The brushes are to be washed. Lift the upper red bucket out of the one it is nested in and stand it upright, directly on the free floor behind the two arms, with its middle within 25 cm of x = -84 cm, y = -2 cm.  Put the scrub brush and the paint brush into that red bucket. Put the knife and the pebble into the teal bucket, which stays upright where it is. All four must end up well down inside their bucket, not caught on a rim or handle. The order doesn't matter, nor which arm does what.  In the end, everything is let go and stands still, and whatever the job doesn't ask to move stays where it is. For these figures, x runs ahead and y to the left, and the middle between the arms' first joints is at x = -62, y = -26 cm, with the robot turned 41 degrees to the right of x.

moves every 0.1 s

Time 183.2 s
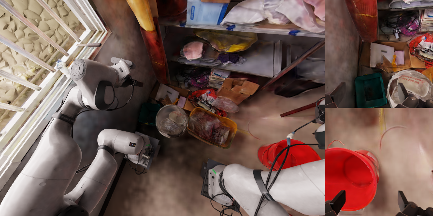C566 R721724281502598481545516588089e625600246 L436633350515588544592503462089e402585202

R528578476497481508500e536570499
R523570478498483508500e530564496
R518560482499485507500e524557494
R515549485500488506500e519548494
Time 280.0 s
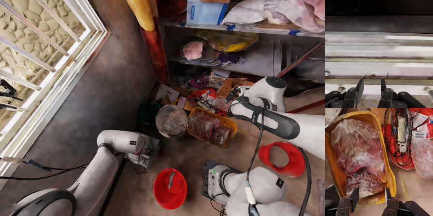C566 R587694311492600498571507570049e581559216 L333574296473596508465498406034e400577211

L481530510
L481530510502500499500
L481533510
L481536510
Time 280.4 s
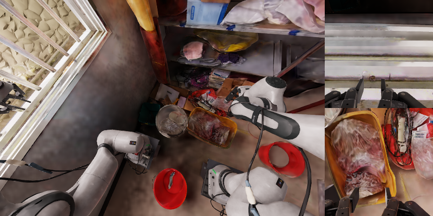C566 R587694311492600498571507570049e581559216 L326584299473596508464498407034e399579209

L484536509
L486534508
L488528507
L488524506
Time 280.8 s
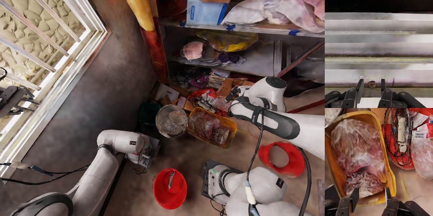C566 R587694311492600498571507570049e581559216 L323594301474596508464498407034e397582207

L490519505
L492515504
L494510503
L495506502
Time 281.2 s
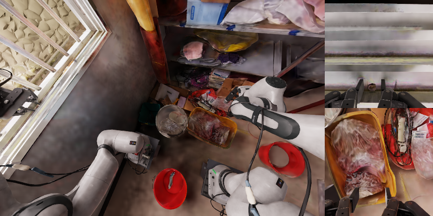C566 R587694311492600498571507570049e581559216 L321597301473596509464498407034e397583206

L496506502502498499466
L496506501501498498466
L496506501501498498469
L497506500501498498478
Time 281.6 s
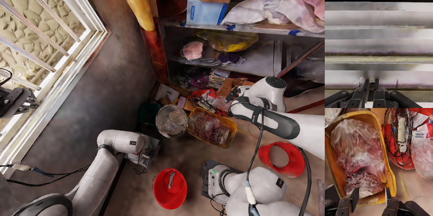C566 R587694311492600498571507570049e581559216 L321597302473596510464499407013e397583206

L497507499500498498487
L497507499500498498487
L497507499500499498487
L497507499
L497507499
L497507499
L497507499
L497496499
L497485499
L507467495
L517449491
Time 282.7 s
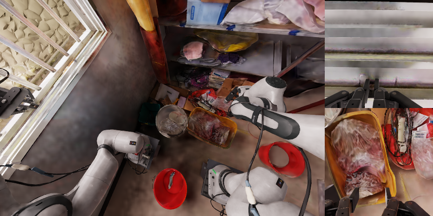C566 R587694311492600498571507570049e581559216 L321594302473596511464500407013e397583206

L532439487
L541435485
L546437484
L547439483498499498490
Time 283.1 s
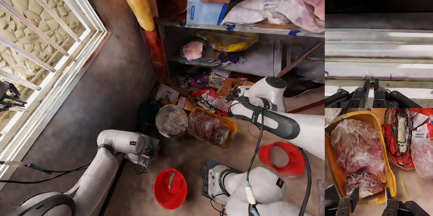C566 R587694311492600498571507570049e581559216 L332577297472595512464501407013e399580208

L547441482498499498490
L547441483498498498490
L534456488498498497490
L521472495498498497490
